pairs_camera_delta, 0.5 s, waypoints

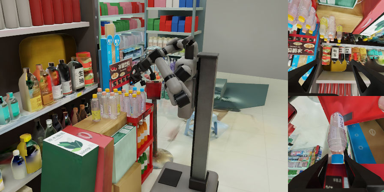R -101 -110 2209, -42 65 63, -65 27 -71, 44. L -61 -147 1607, -71 49 50, -37 34 -87, 89. Camera 846, 0 -94 -34

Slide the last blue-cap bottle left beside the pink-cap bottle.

R: position x=-1 y=+1 z=-1 rotation rx=+0.2 ry=-0.3 rz=+0.4 grip=-26 | L: position x=+0 y=+0 z=+0 rotation rx=+0.0 ry=+0.1 rz=+0.0
